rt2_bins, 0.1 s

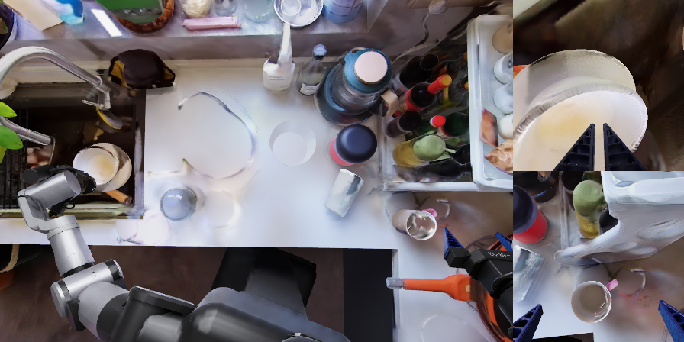R 346 -318 510, 55 15 -82, 27 -96 1, 103. L 117 720 179, 6 36 -93, 16 92 37, 10. Camera 285 108 1149, 4 7 -100, 35 -94 -5

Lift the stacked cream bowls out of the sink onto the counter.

0 128 128 128 128 128 128 0 130 120 130 129 129 128 131
